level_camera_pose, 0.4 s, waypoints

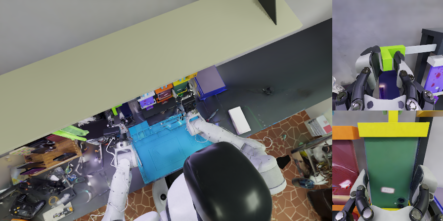R 76 1009 420, -39 -32 86, 91 0 41, 88. L -244 904 249, -22 -26 94, 97 1 23, 23. Camera 1228, 0 96 27, 100 0 0
R519752355461468586591500541088 L439726312478474594597501523023

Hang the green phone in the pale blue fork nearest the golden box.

R519753355461469587591500541067 L441726313478474594597501523021
